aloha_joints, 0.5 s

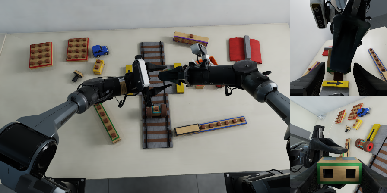R joints 12 94 -59 81 57 -53, 329 -46 236, 24 89 -38, 43 -45 -78, 63. L joints -25 101 -56 68 -50 -26, 328 -37 232, 29 -94 -20, -91 -21 -37, 55. Camera -25 34 827, 43 -1 -90, -3 -100 0
[-0.443, 1.768, -0.974, 1.193, -0.876, -0.455, 0.55, 0.214, 1.642, -1.021, 1.413, 0.991, -0.928, 0.63]

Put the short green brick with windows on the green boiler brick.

[-0.443, 1.768, -0.975, 1.192, -0.873, -0.452, 0.00, 0.214, 1.642, -1.020, 1.413, 0.992, -0.927, 0.22]
